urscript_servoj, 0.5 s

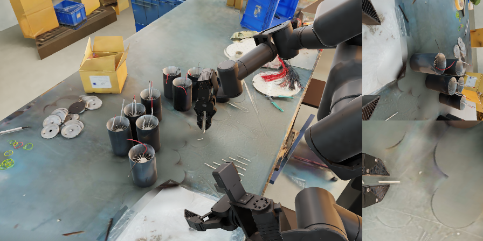R joints 119 -148 -94 -95 -164 -49 -72, 441 -123 32, 0 0 -100, -97 -26 0, 15. L joints 57 9 45 -161 24 49 -36, 260 316 210, 76 -26 -60, -31 -95 3, 108. Camera 91 702 881, 37 -64 -68, -87 -50 0
servoj([2.0703, -2.5871, -1.6404, -1.6499, -2.8705, -0.8575, -1.2550]) # right
rq_move(220) # right
servoj([0.9891, 0.1498, 0.7913, -2.8113, 0.4179, 0.8527, -0.6264]) # left
rq_move(0) # left

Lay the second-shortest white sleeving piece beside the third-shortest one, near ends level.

servoj([2.1151, -2.6071, -1.6704, -1.5788, -2.8363, -0.8025, -1.2451]) # right
rq_move(218) # right
